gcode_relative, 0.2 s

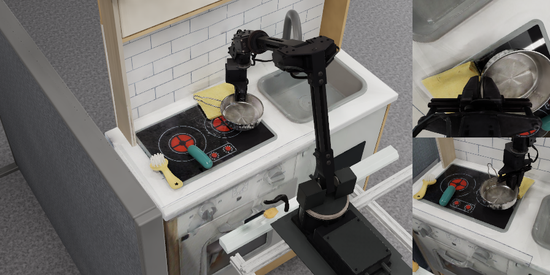R 351 -46 120, -1 0 -100, -86 51 1, 5. Camera -501 575 1108, 58 -36 -73, -53 -85 0

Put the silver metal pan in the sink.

G91 G1 X-0.4 Y0.6 Z0.7 A0.0 B0.0 C0.0 S0.0
